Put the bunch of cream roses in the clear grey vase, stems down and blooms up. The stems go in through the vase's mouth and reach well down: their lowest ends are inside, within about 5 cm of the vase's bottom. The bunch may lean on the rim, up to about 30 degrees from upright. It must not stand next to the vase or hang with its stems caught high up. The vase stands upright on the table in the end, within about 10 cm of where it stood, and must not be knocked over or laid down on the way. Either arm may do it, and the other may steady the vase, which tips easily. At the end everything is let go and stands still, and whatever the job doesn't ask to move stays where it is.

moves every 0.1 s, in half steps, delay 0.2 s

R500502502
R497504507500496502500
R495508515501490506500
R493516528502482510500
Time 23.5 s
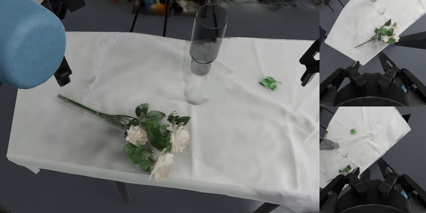C558 R575615323501600499564499423085 L450615340500600501563500423085

R489522539503474514500
R486530552504466518500
R484536562506458521500
R480542573507452527500
R476548584512446530500
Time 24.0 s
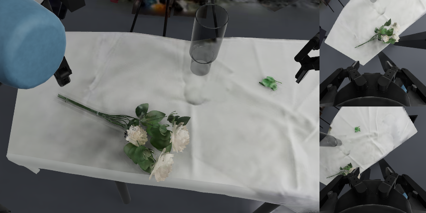C558 R574617327496600500571503430085 L450615340500600501563500423085

R473554591514440532500
R471558600517436535500
R470564604522432537500
R466568609526430538500
R463572613532428538500
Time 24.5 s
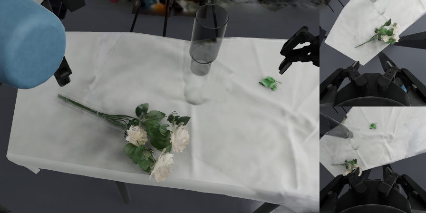C558 R570624340480598503587519454085 L450615340500600501563500423085

R462576616536428540500
R460580618541426541500
R460582618547428540500
R460584616551428541500
R459586614555430540500
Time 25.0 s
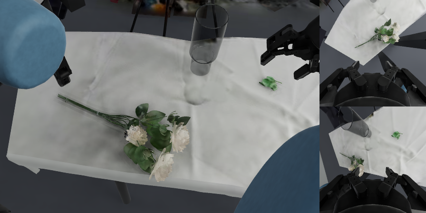C558 R565635357459591507591542492085 L450615340500600501563500423085

R461588612559434539500
R461590610562438537500
R464590605566442536500
R465590601568446533500
R466590594570452533500
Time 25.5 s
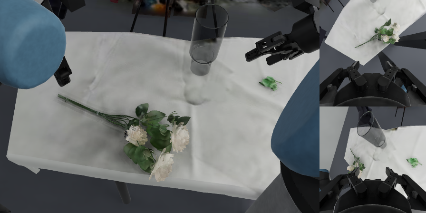C558 R560648374438577512575554537085 L450615340500600501563500423085

R468588588571456531500
R470586583571462529500
R472584577570466525500
R475582570570472523500
R478578562567476519500
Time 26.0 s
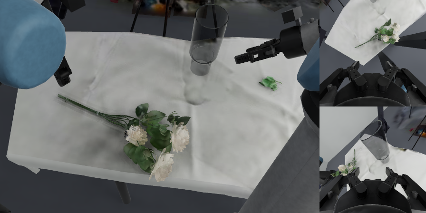C558 R555661388422560520553545572085 L450615340500600501563500423085

R480574555563480518500
R483570548558484515500
R484564542553488512500
R487558535547490511500
R487550529542494508500
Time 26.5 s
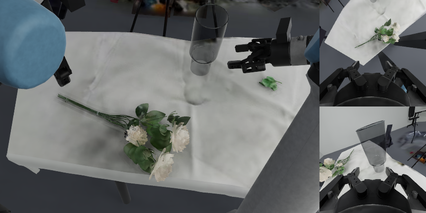C558 R552672398414543527539522589085 L450615340500600501563500423085

R491542524536496507500
R491534518528496507500
R494526513519498504500
R495518507513498504500
R496512503507500503500
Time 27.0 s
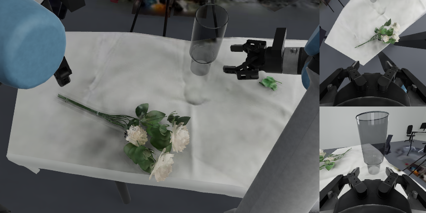C558 R551679402411533532535504593085 L450615340500600501563500423085

R496506501
R498504500
R498504498
R498504498
R498504498
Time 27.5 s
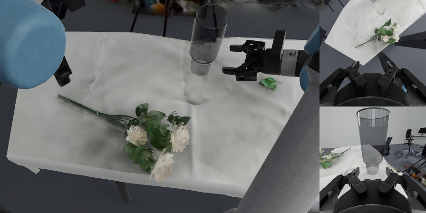C558 R551680403411531533535500594085 L450615340500600501563500423085

R497502496
hold
hold
hold
hold
hold
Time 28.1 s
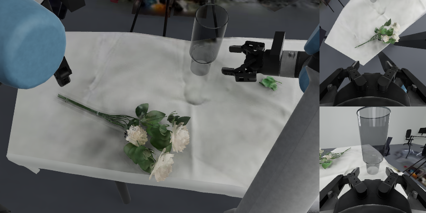C558 R550681403411530533535500594085 L450615340500600501563500423085

hold
L503504504500502500500
L513518512500512500500
L525538524500524500500
L540564537500540500500
L554590548500556500500
L566614556500570500500
L575634559500582500500
